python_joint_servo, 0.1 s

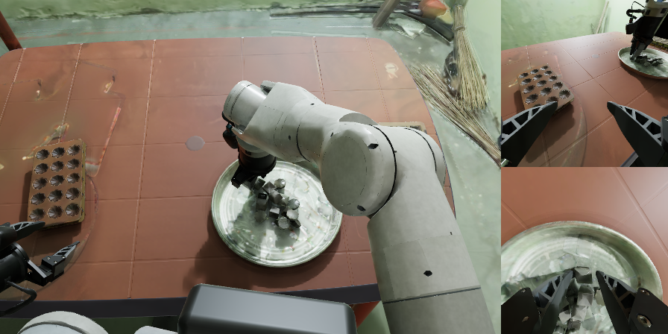R joints -167 107 118 -53 119 50 24, 467 50 24, 0 0 -100, 86 -50 0, 41. L joints 131 -75 -150 -121 -9 30 -70, 251 412 103, 75 -29 -59, -36 -93 1, 82. Camera 5 2 856, 51 7 -85, 14 -99 0
right.servo_j([-2.917, 1.860, 2.057, -0.919, 2.070, 0.864, 0.416])
right.gripper.move(0.041)
left.servo_j([2.287, -1.306, -2.617, -2.112, -0.154, 0.519, -1.225])
left.gripper.move(0.082)

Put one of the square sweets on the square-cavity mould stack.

right.servo_j([-2.922, 1.893, 1.994, -0.907, 2.112, 0.834, 0.433])
right.gripper.move(0.035)
